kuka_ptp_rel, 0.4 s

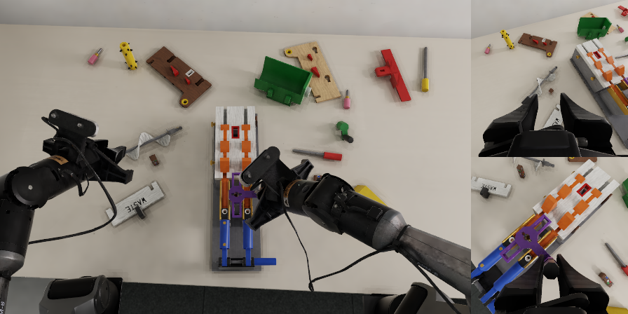R joints 53 81 -48 -3 29 5, 213 -28 139, 32 37 -87, 75 -66 -1, 16. L joints 5 54 -39 -27 44 41, 255 260 219, 63 -22 -75, -33 -94 0, 31. Camera -3 12 840, 38 3 -93, 5 -100 -1

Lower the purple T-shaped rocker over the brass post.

R: PTP_REL {A1 0.17, A2 0.01, A3 0.22, A4 -0.37, A5 -0.20, A6 0.30}
R: GRIP(0.4)
L: PTP_REL {A1 -0.06, A2 0.00, A3 0.00, A4 0.00, A5 0.00, A6 -0.18}
L: GRIP(31.6)
